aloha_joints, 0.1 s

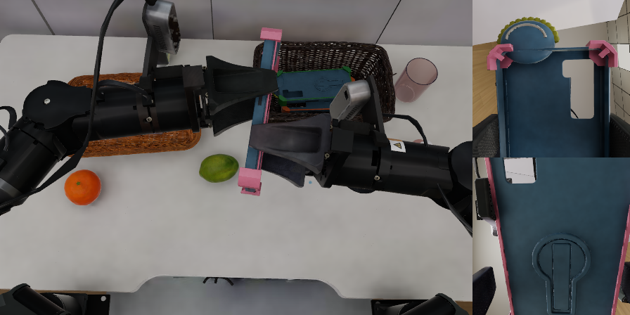R joints 26 62 -56 90 57 -13, 176 -25 475, 11 99 2, 18 0 -98, 99. L joints -29 78 -69 -94 52 16, 237 -26 482, 15 -99 0, -18 -3 98, 80. Camera 3 1 907, 35 0 -94, 2 -100 1
[-0.498, 1.368, -1.199, -1.635, 0.912, 0.283, 0.80, 0.451, 1.090, -0.973, 1.576, 0.989, -0.221, 0.99]

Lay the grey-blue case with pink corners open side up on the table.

[-0.484, 1.356, -1.186, -1.629, 0.930, 0.281, 0.39, 0.383, 1.064, -0.959, 1.567, 1.047, -0.216, 1.00]
